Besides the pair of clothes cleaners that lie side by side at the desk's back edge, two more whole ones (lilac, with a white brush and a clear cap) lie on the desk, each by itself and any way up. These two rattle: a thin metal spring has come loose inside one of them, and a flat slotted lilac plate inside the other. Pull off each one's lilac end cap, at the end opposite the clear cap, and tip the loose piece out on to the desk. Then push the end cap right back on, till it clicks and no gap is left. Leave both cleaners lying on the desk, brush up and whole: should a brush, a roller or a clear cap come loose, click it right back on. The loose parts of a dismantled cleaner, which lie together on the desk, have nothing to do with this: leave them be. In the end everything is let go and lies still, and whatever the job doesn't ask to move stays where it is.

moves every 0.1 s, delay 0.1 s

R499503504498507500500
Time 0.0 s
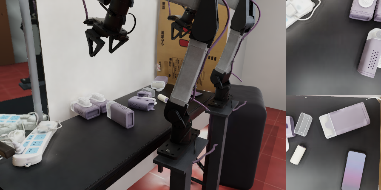C519 R545530563462588528556498583090 L465531449460588525554501584090

R498505508497514500500
R493512515494525499500
R489517520492533498500
R484522523491539498500
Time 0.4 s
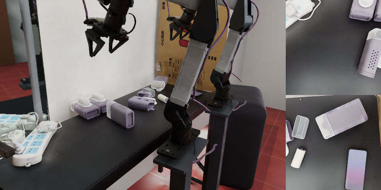C519 R542535567470591528572502569090 L465531449460588525554501584090

R483522525493544498500
R482521525496546499500
R482521524499547499500
R481522523502548500500
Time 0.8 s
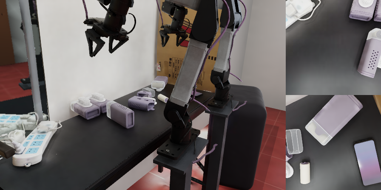C519 R536543572484594529592503540090 L465531449460588525554501584090

R481523522504548500500
R480524520507547501500
R479525519510545501500
R481527516511538501500
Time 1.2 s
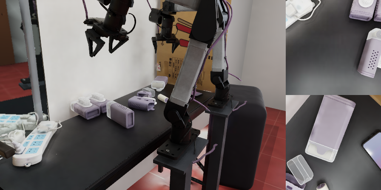C519 R529554577500594534600500499090 L465531449460588525554501584090

R482528514510531501500
R490527510508521501500
R495527507506513500500
R503522502504507498500
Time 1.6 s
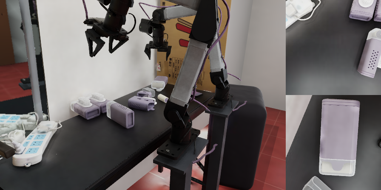C519 R523564580507592538597503476090 L465531449460588525554501584090

R506519500502503496500
R506512500501502495500
R505506500502501496500
R505504500502501496500
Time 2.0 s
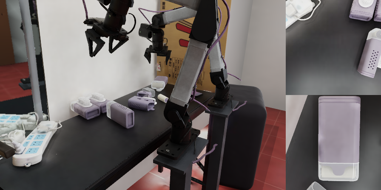C519 R523567580507592539597503475090 L465531449460588525554501584090

R505504500501501496500
R506503499501501495500
R507503499501501495500
R506503500501501496500
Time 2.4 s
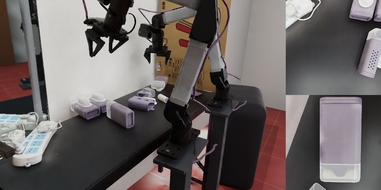C519 R523567580508591540597503475090 L465531449460588525554501584090

R505503499500501496500
R505502499500501497500
R504502498
R502500499
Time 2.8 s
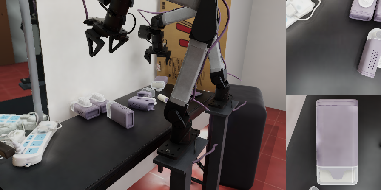C519 R524568580511591540596500474090 L465531449460588525554501584090

hold
hold
hold
hold
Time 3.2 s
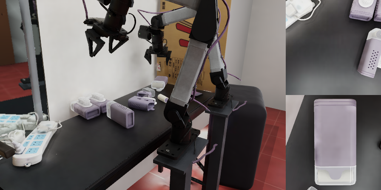C519 R524568580511591540596499474090 L465531449460588525554501584090

hold
R500504506500500502500
R500508512501501503500
R499519518502501504500
R498527524502500505500
R499536526502499504500
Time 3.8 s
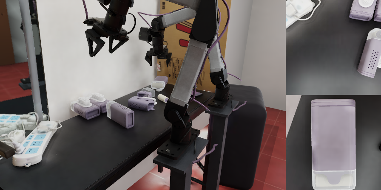C519 R526573582512591540596500472090 L465531449460588525554501584090

R498540527502499504500
R497539525501499504500
R496535523501499504500
R495527521501498505500
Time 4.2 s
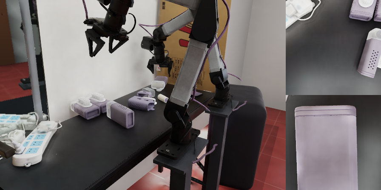C519 R529587589514591540596498471090 L465531449460588525554501584090

R495523518501498505500
R495521516501498504500
R495521515500498504500
R495521514500498504500
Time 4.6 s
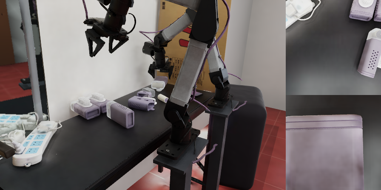C519 R530593591514591540596498471090 L465531449460588525554501584090

R497520513500499503500
R495516509500498503500
R493512505500497502500
R493507503500497502500
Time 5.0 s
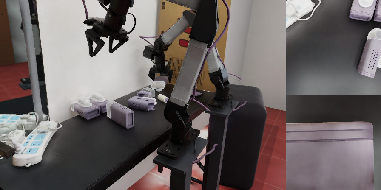C519 R531598593514591540596498471090 L465531449460588525554501584090

R494504503500498502500
R495503504
R496503504
R496503503
R495502503
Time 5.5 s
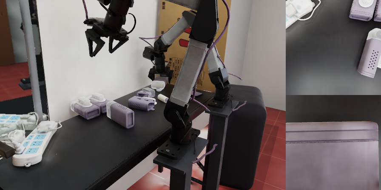C519 R530599594514591540596498472090 L465531449460588525554501584090

R495502503
R496501502
R497500501
R498499501
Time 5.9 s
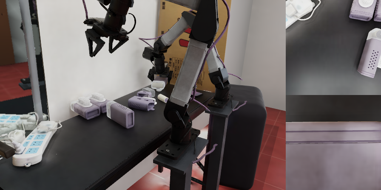C519 R530600594513591540596498473090 L465531449460588525554501584090

R499499501
hold
hold
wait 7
R499498500500500501461
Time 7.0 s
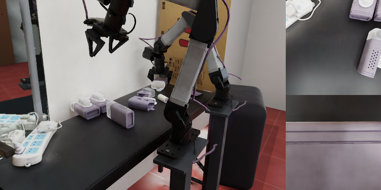C519 R529600594512591540596499473090 L465531449460588525554501584090

R499499501500500501461
R500499500500500500479
R500498500500500500480
R500498500500500500480
R500498501500500500480
R503491498499500499490
R506484495498500497490
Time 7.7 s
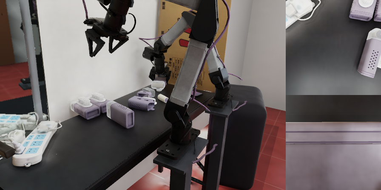C519 R530599594512591539596499473071 L465531449460588525554501584090

R504465495497499498490 L499499502502500500500
R501447495498499500490 L497498504503499501500
R491433493499496510490 L493496518511498502500
R484427489500493519490 L488493532519497502500
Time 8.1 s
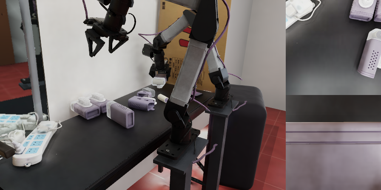C519 R528587593508592538597502475071 L464531450459587527553499585090

R480432476499489529490 L486490552530498501500
R476440468498485536490 L486485567539499500500
R476448460497483541490 L491484575544502497500
R473451458497482543490 L496480577546503495500
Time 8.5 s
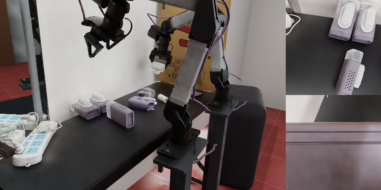C519 R525570585479591536594528483071 L461532465460578548551476583090

R470449459498481545490 L505474575545506492500
R467444460499481547490 L512468573544509491500
R468440461500481549490 L521465567542512489500
R468435461501481550490 L527465561541515487500
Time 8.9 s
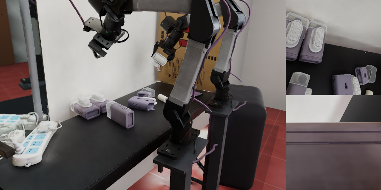C519 R521558573441576528578563495071 L464531485472559575549442564090

R469431460501481551490 L536465553538518485500
R471427460502481552490 L543463547536521484500
R474423459502481553490 L551461539532525484500
R478419458504481554490 L556462532530527483500
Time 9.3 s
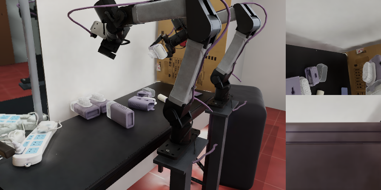C519 R514543561409539516540592501071 L476528502498534594540414532090

R481418455504480554490 L561465523525529483500
R486416452505480554490 L564470515522530484500
R489425453505481549490 L561474511518528486500
R493434456505483544490 L557479508515526489500
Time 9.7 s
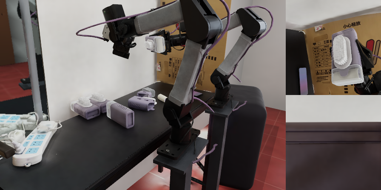C519 R509530550400500502500600503071 L493526508527515595526404508090

R495452467504487532490 L545482511511519493500
R498468476503491522490 L534485515508513497500
R503474484504495515490 L523488514505508500500
R504481488504496510490 L515494512503505501500
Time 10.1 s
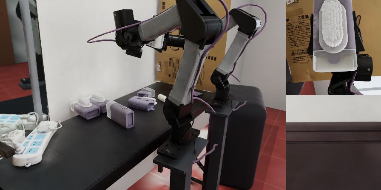C519 R506525545401484495484599502071 L503524512540508591521402499090

R504486490503497507490 L506496508502502501500
R503489490503497506490 L501495505
R503490491503497506490 L499494503
R503490491503497506490 L500493502503500502500
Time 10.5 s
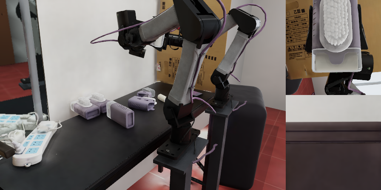C519 R506524545402483494482598502071 L505525513542508591520402499090

R503490491503497506490 L500494502
R503490491503497505490 L500494502
R503491492503498505490 L500495501
R503493494503499504490 L500496501
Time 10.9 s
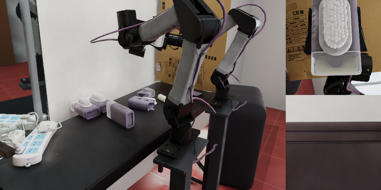C519 R506523543402480492480598503071 L505524514541507591521402498090

R502495496502499503490 L500497501
R502496499 L500498500
R501497500 L500498500
hold
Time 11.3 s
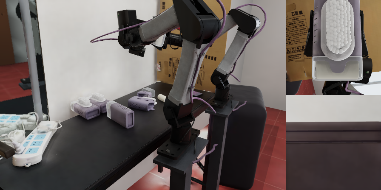C519 R507522542403478491477597504071 L505524514542507591522402497090

hold
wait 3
L501496507500499501500
L502494513501498501500
L508495525501498502500
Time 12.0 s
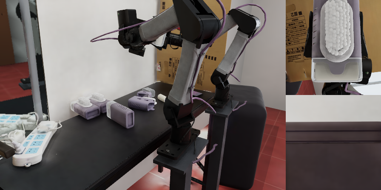C519 R507522542403478491477597504071 L506522515541506591523403496090

L511499533
L513501536
L512500535
L509500530500497501500
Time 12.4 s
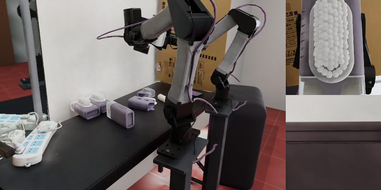C519 R507522542403478491477597504071 L512523527543508590523403497090

L508499528
L506500524
L506501522501498500500
L505504517500499500500
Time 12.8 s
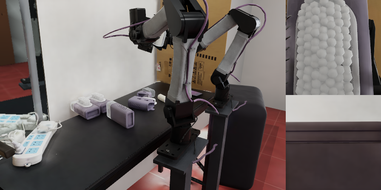C519 R507522542403478491478597504071 L515523534543508590524403497090

L504505512
L502503507
L500500503
L499500502
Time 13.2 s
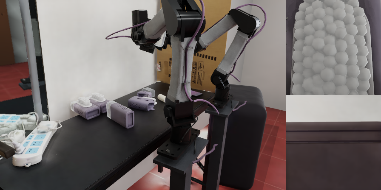C519 R507522542403478491478597504071 L517524537543508590524403498090

hold
hold
L499501501500500500463
L500501501500500500463
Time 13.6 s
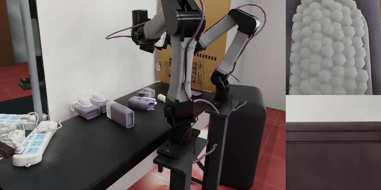C519 R507522542403478491478597504071 L517524537542508590524403498074

L500501501499500499479
L500500500500500500481
L500500500500500500481
L500500500500500500481
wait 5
R500499499500500500514
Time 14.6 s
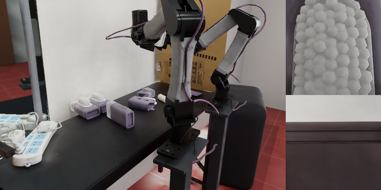C519 R507522542403478491478597504071 L517524537542508590524403498072

R500499499500500500514
R504498500501500501517
R507499501501500500506
R514501499 L500498499
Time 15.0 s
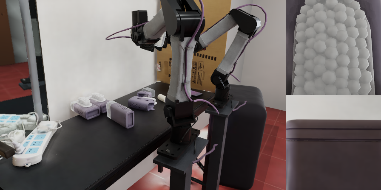C519 R507520542403477491477597505089 L517525537542508590524403498072

R521503498501498500500
R531509497
R538515497501497499500 L495503499499499501490
R539520498507499498500 L488510497499498507490
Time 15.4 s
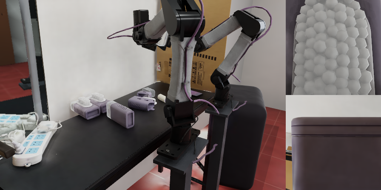C519 R517521543403477491477597507090 L519524537545508589524403496072

R536523499512500497500 L483516494500498513490
R520528497521501495500 L481524492503499525490
R504537495528502492500 L486528491506504535490
R491542492534501490500 L490534487508509542490
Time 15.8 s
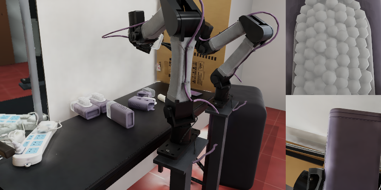C519 R524523543403480490478593530090 L511530535539515591545411496072

R486545492537502489500 L489539484508511545490
R485544489540500489500 L487541480508513545490
R486541489542499490500 L489543478507515544490
R488537488543497491500 L493541476507517542490
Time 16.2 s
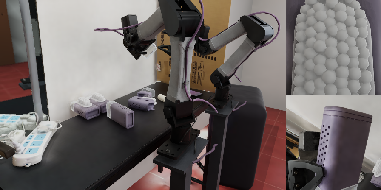C519 R521531539402492484483575564090 L502540530534526590578438489072

R489535487544496492500 L496539475508519541490
R492536484544494493500 L498536473508521540490
R493536483544492494500 L500534473509522538490
R496536482543490495500 L502532472509523537490
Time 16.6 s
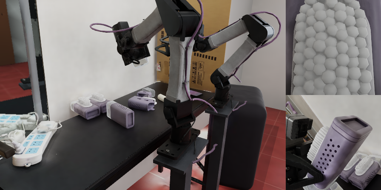C519 R518537534403503476480540589090 L496550523532536588594474476072

R498535481543489496500 L504531471509524535490
R500535479542487497500 L506528471510525533490
R502535478541486497500 L508526471511525531490
R504534477541484498500 L510524471511525529490
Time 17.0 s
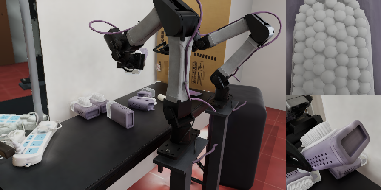C519 R517541529406513470470504595090 L492556516532541585593506463072

R506533477540483499500 L512523471512526528490
R508532476539481500500 L513519471513526527490
R510532475538480501500 L515518471513526525490
R511529476535480501500 L516515473513524521490
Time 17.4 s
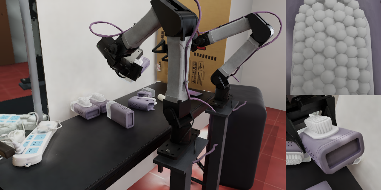C519 R518546523411524462455465582090 L489563508532546583577538449072

R512528477532481501500 L517513475513522518490
R510523482522485500500 L518509481511517510490
R509519486514489498500 L518506486508513503490
R507516491506494497500 L518501492506510498490
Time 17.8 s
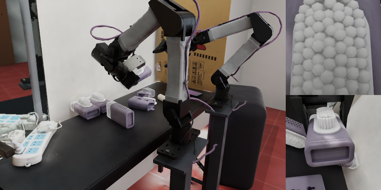C519 R519549517416531456447441561090 L488567502533548581559557443072

R505514493502497495500 L518499495505508494490
R505514495500498495500 L518498497504506492490
R504514496498499494500 L518497497504506491490
R504513496497499494500 L518497498504505490490
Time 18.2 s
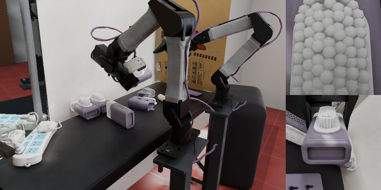C519 R520549517416532455446438557090 L489567501534548581556559442072

R504513496497499494500 L518497498504505490490
R504512497497499495500 L516497498503504490490
R503510498498500496500 L513497499503504492490
R502508498498500497500 L509496500502503495490
